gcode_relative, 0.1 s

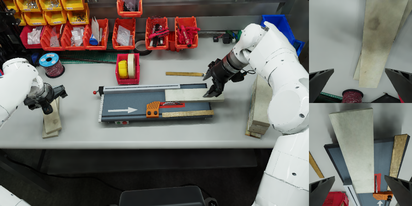R 570 -200 122, 12 44 -89, -98 17 -5, 80. L 573 420 93, 37 13 -92, -39 92 -3, 81. Camera -19 0 874, 57 0 -82, -5 -100 -4

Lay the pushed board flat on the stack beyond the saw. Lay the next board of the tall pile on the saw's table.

T1 G91 G1 X1.3 Y1.8 Z-0.7 A0.1 B-0.1 C0.8 S80.9
T2 G91 G1 X-0.6 Y4.0 Z-0.5 A0.4 B0.0 C-0.7 S81.2
